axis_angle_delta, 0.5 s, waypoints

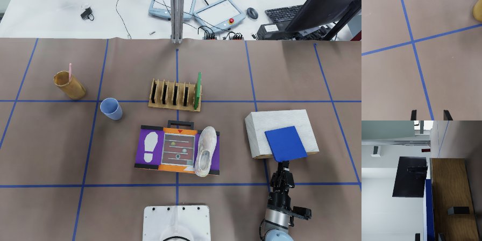R 269 -427 94, 95 -33 0, 0 -1 -100, 29. L 437 797 240, 8 -4 -100, -26 -97 2, 42. Camera 191 -3 820, 35 -2 -94, -2 -100 2

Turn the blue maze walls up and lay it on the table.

right position: 2.3 -0.8 -0.2; rotation: -0.05 0.19 0.98 0.1; gripper: 2.7
left position: 0.0 0.0 0.0; gripper: 4.1
